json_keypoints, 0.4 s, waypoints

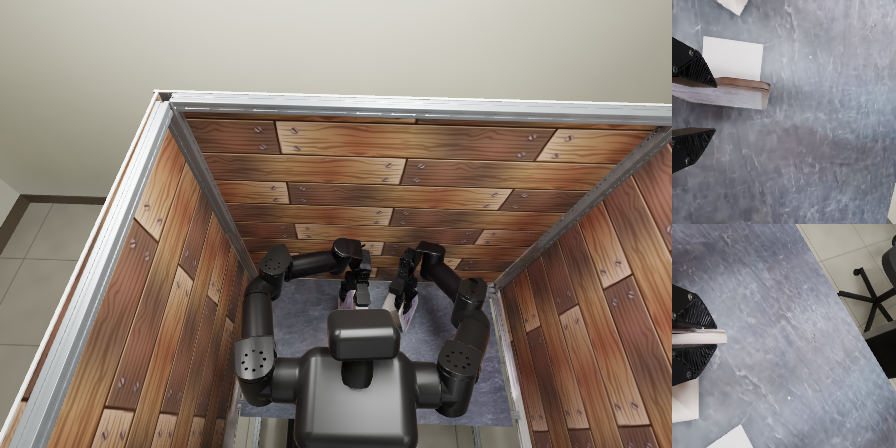R 338 -218 207, -53 -2 -85, 41 87 -27, 14. L 359 2 265, -18 16 -97, -6 98 17, 39. Camera -107 47 1630, 51 1 -86, 3 -100 1
{"right": {"points": [401.2, -215.9, 308.8, 330.7, -232.8, 211.7, 344.4, -203.6, 202.5]}, "left": {"points": [381.1, -17.4, 381.4, 357.5, 30.8, 270.1, 361.3, -27.1, 259.8]}}

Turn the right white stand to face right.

{"right": {"points": [390.7, -207.4, 311.4, 329.4, -238.0, 212.3, 332.0, -218.9, 206.8]}, "left": {"points": [380.9, -17.4, 381.5, 357.3, 31.4, 270.2, 361.1, -27.8, 259.8]}}
